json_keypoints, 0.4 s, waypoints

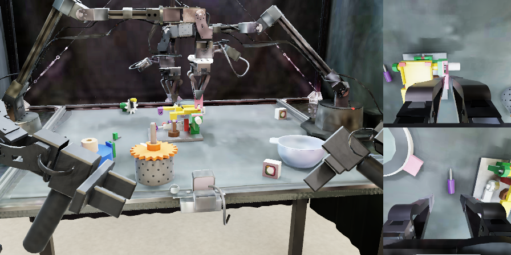R 207 22 94, -14 -2 -99, -98 -14 14, 41. L 2 -36 140, 0 -1 -100, -100 -2 0, 3. Camera -1022 106 369, 95 -11 -30, -12 -99 0
{"right": {"points": [223.5, 23.9, 213.0, 236.4, 26.2, 89.9, 176.9, 17.6, 98.5]}, "left": {"points": [2.1, -35.0, 260.0, -9.4, -36.1, 140.0, 13.9, -35.6, 140.0]}}

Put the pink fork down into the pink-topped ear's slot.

{"right": {"points": [215.1, 33.3, 192.8, 226.4, 35.6, 69.5, 166.9, 24.8, 79.1]}, "left": {"points": [2.2, -35.1, 258.7, -7.4, -35.8, 138.7, 12.6, -35.4, 138.7]}}
